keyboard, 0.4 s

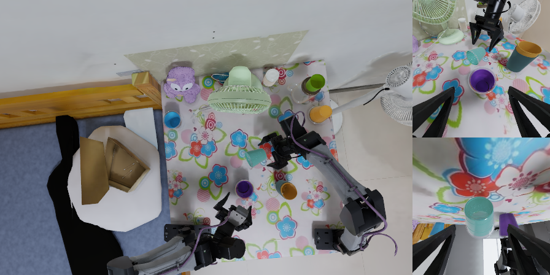R 171 989 3, -58 78 -24, 38 0 -92, 84. L 58 927 -178, 44 52 74, 85 1 -52, 89. Camera 1057, -7 99 7, 100 7 0

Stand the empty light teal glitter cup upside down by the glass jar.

R> a6 f9 s2
